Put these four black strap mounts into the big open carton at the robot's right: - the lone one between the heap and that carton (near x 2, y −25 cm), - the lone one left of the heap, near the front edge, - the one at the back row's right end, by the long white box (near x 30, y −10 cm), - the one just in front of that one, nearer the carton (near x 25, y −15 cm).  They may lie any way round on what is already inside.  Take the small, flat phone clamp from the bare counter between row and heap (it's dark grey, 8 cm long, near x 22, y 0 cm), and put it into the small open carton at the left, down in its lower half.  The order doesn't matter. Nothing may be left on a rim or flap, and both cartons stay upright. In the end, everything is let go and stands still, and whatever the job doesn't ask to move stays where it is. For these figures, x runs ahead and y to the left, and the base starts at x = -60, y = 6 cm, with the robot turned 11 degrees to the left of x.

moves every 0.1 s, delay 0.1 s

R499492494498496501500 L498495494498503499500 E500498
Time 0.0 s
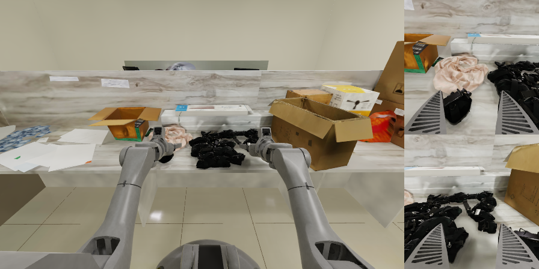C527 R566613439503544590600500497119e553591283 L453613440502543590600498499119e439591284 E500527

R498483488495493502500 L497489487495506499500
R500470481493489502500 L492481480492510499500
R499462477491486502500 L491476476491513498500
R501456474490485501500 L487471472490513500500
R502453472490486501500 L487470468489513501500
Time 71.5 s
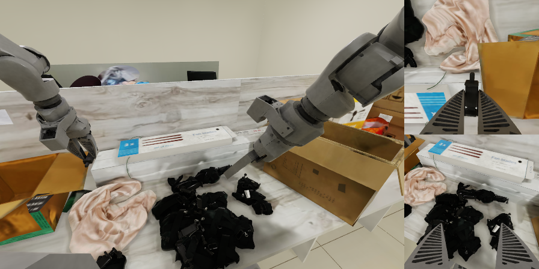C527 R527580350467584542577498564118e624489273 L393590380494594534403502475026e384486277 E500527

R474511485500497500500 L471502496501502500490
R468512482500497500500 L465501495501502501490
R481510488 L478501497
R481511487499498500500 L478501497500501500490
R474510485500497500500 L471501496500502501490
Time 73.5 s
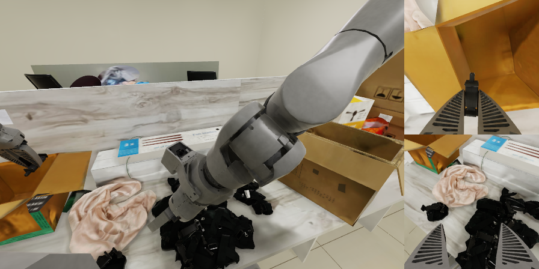C527 R476597325456583536562499578118e585483313 L342596375497592538401502488026e382490277 E500527

R474510487501497500500 L477519498500501501490
R469513484501496500500 L473525496
R480510488 L481518495
R480510488500497500500 L486522496499501502490e497515505
R474510487500497501500e467503504 L488527499e496518506
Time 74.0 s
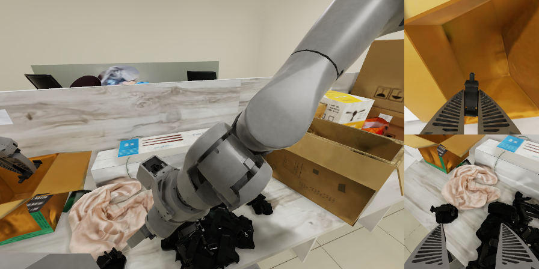C527 R464602319454582534558499582118e571487319 L334603376497592539401501490026e383494282 E500527

R469512484500496501500e461504503 L488539494
R479508489 L490528493
R479509488500497501500 L494526497499501500490
R473511486500497501500 L495528501
R467512484500496501500e463509499 L493535499
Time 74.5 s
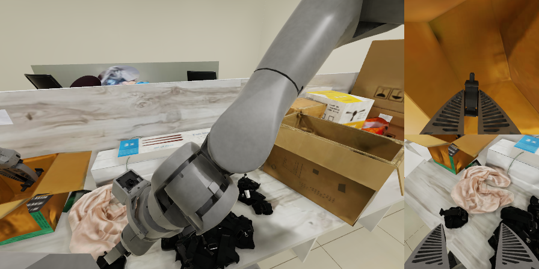C527 R451606314451581532554499584118e557490321 L330616376497592540400501491026e383500286 E500527

R478508489e473502497 L495525497
R481513489 L497522496
R477518489 L498522500500500501490
R473522486500499499500 L496526499
R483515490 L497517498
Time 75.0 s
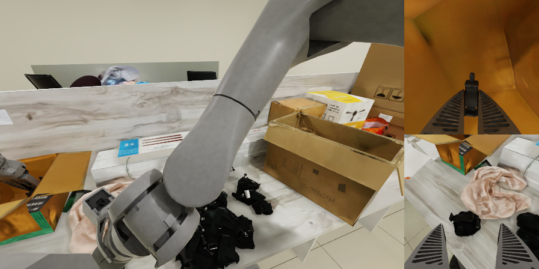C527 R439613308450581530551500586118e543495321 L329627376497592540400501491026e384507292 E500527

R490519496 L498515497
R493524500 L499514500
R493525501500501499500e491528504 L498515499
R493519500e495527504 L499513499
R496518501 L500511499
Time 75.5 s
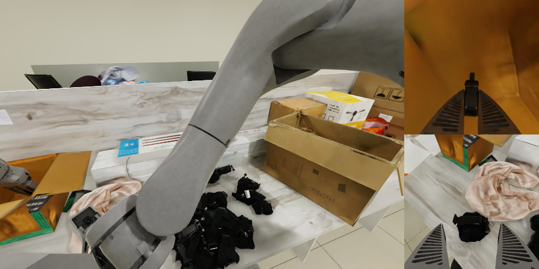C527 R433622307450582530551500586118e535504321 L328634376496592540400500491026e385511295 E500527

R499511501 L500506499
R499508502 L499506499
R499509503 L500507500
R499509503e502516503 L500508500
R498508502e504517504 L500507500
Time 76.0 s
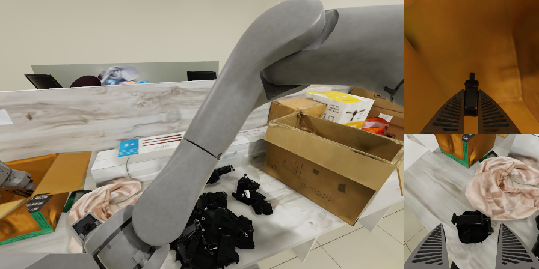C527 R431627307451582530551500586118e534510321 L328638376497592539400500491026e386513297 E500527

R500508503 L499506499
R500508504 L500506499
R500508504 L500506500
R500505502 L500504501
R501503501e503509502 L500502500500501500530
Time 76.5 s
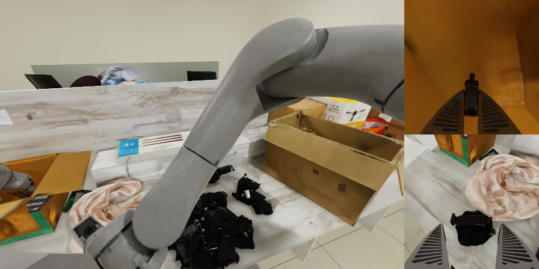C527 R430630308451582530552500586118e534515322 L328640376496592539400500491026e386515298 E500527

R501502502e504508502 L501501500501501500530
R502502503 L500501500500500500527
R500500503 L499501499500500500506e503500504
R500499502
R500500502 L500497503
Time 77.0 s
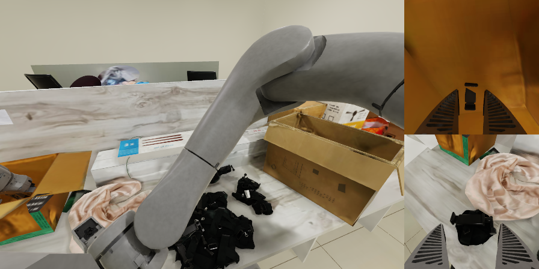C527 R430631307451582529551500586118e535517323 L328641375497592539400500491055e387516298 E500527

L500498502
L499501497
L499501497
hold
hold
